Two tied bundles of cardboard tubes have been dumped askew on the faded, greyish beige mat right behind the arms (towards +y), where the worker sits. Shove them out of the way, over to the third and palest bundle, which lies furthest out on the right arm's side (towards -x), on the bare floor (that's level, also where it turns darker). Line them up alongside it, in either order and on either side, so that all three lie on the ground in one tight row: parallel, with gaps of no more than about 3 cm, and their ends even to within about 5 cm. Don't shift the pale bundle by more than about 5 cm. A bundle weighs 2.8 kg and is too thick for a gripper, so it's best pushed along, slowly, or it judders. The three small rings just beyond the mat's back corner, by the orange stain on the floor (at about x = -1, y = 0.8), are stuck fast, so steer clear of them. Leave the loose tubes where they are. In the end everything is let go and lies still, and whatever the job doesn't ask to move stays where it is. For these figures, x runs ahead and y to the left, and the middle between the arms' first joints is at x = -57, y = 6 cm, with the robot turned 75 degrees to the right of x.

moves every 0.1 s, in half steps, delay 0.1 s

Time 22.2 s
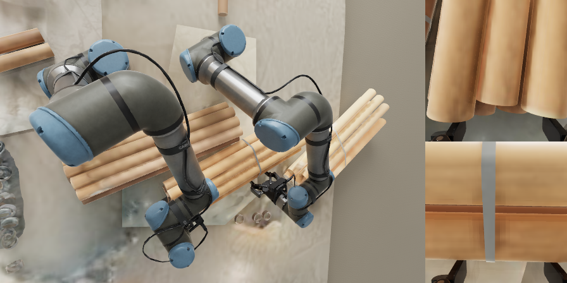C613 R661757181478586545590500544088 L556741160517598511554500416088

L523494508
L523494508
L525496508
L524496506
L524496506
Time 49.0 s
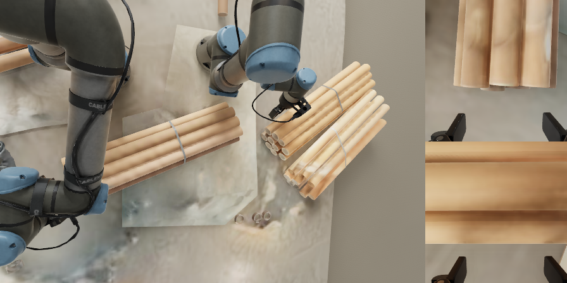C613 R687752254527587458416500446088 L458729189519598508539500408088

R519548468
R519516470
R514504475
R510496481
R510496481498498500500
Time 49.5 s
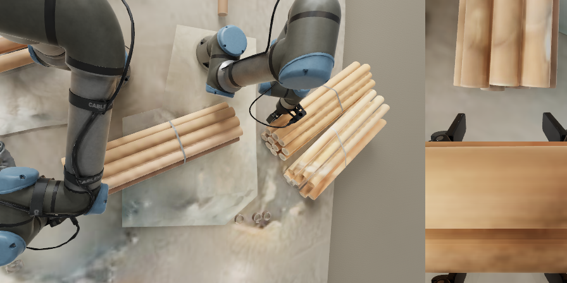C613 R691758248527587458416500446088 L458729189519598508539500408088

R510496481498496498500
R512494481
R512494479500496498500
R512492479500496500500
R512494479
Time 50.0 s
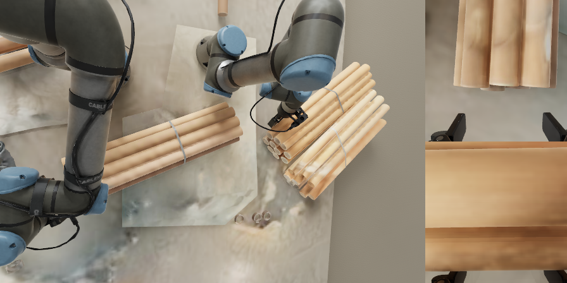C613 R693757244528587459417500444088 L458729189519598508539500408088

R512494481500496500500
R512496481
R512494481500496500500
R512494481500496498500
R512492481
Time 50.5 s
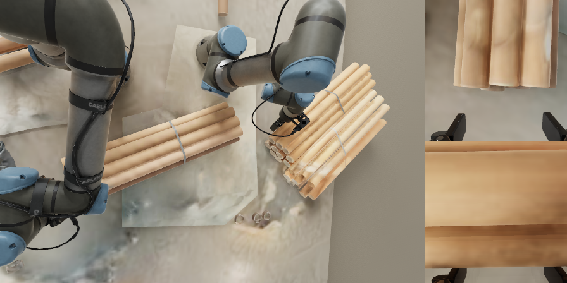C613 R695757240529587460419500442088 L458729189519598508539500408088

R509494487
R507496493
R502498498
R502498498
R502496498
R502496498
R502496498
R502496498
R502496498
R502496498
R502496498
R502496498
R502496498
R493496509 L500518498
R484494521 L498538496
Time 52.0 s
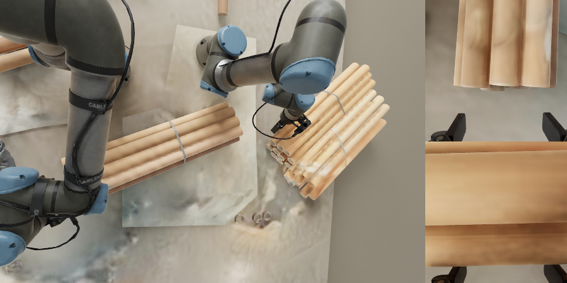C613 R696756238530587460420500441088 L458729189519598508539500408088

R477492534 L496560498
R475490536 L496570498
R475482534 L500576500
R477474528 L502576500
R484448521 L514556505
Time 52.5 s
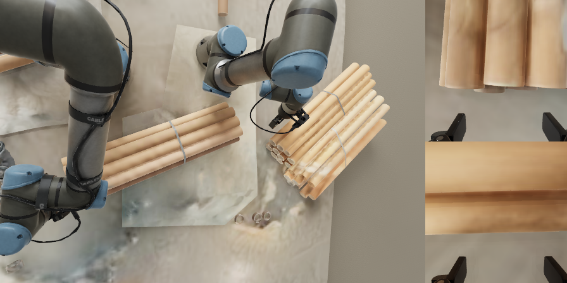C613 R691753245530587460419501441088 L457743188519598508539500408088

R491428513 L523538508
R495396508507498507500 L527514510
R497382506515498511500 L523502508
R498366500521498514500 L521494508
R496370496521500514500 L523496508
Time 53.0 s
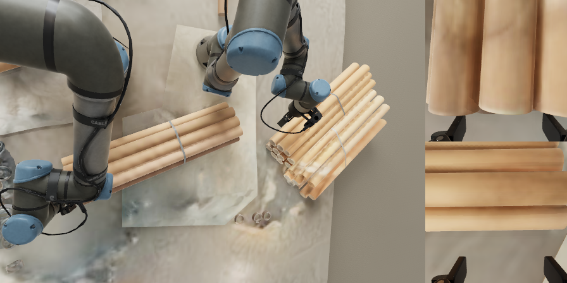C613 R689733248526590466420500440088 L462749190519598509539500408088

R496376478515480517500 L523496508
R493384463511462517500 L523496510
R500500500500500500500 L500500500
R500500500500500500500 L500500500
R499514508 L481502490
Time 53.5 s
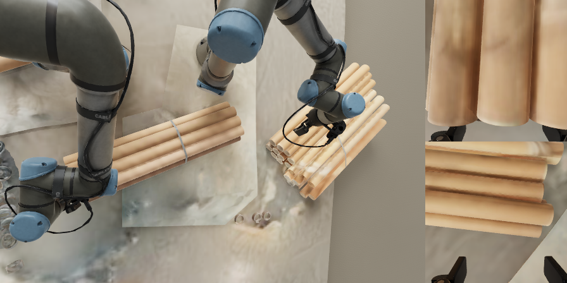C613 R688715245521595476426499433088 L464748191519598508539500408088

R499464484502486504500 L490502495
R498504502 L494500495
L500500500
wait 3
R497484490502488502500 L508500503
R494468477503476506500 L516500505
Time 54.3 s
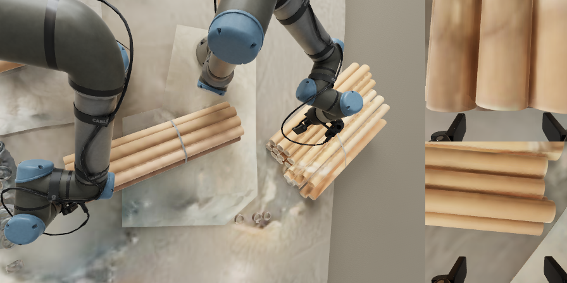C613 R688713244520595476427498431088 L463749190519598508539500408088

R490438457505458509500 L522498506
R485422446507450509500 L522496506
R477404438508442505500 L519496508
R471400437508440503500 L521496510
R464398436506440499500 L523496510
